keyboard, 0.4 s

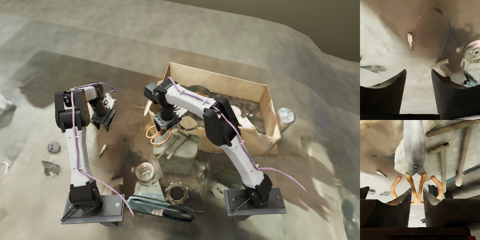R -82 821 496, 0 100 -2, 59 -1 -80, 22. L -407 961 600, 1 100 0, 96 -1 -29, 50. Camera 1133, 0 83 56, 100 0 0

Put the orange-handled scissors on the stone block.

R> d2 f9 s1 x22 L> a29 f88 s13 k1 q1 x1
